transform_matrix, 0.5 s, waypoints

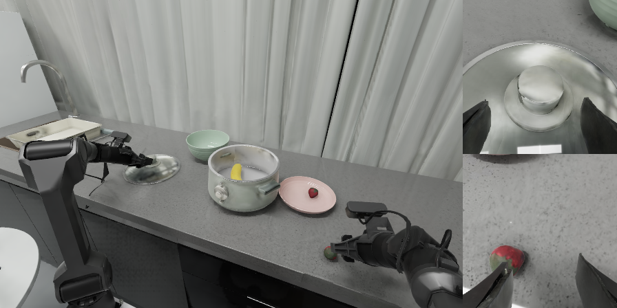R 272 -264 68, 61 18 -77, 28 -96 0, 47. L 422 482 67, 83 -8 -56, -10 -100 -1, 72. Camera -156 -119 517, 81 31 -49, 36 -93 0
right matrix: 0.738 0.281 0.614 0.272 0.218 -0.960 0.177 -0.264 0.639 0.003 -0.769 0.068; gripper: 0.047
left matrix: 0.552 -0.097 0.828 0.422 -0.058 -0.995 -0.078 0.482 0.832 -0.005 -0.555 0.067; gripper: 0.072

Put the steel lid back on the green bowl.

right matrix: 0.719 0.367 0.590 0.255 0.284 -0.930 0.233 -0.241 0.635 0.000 -0.773 0.067; gripper: 0.048
left matrix: 0.538 -0.126 0.833 0.462 -0.082 -0.992 -0.097 0.476 0.839 -0.016 -0.544 0.046
